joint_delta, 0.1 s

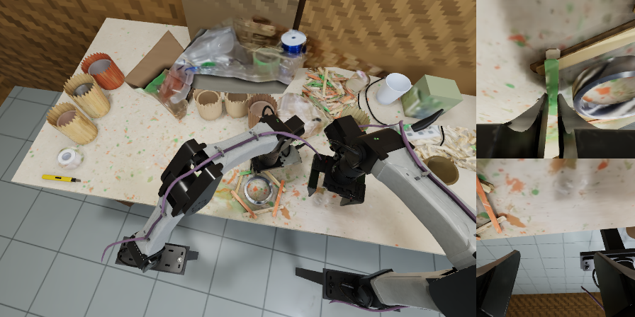R joints 27 95 78 -73 0 36, 228 -171 117, 0 0 -100, -17 -99 0, 86. L joints -43 133 109 -67 0 26, 311 37 22, -1 0 -100, -94 -35 1, 10. Camera 38 53 747, 39 6 -92, 15 -99 0

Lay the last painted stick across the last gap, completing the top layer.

R500500500500500500501 L500504504500500500515
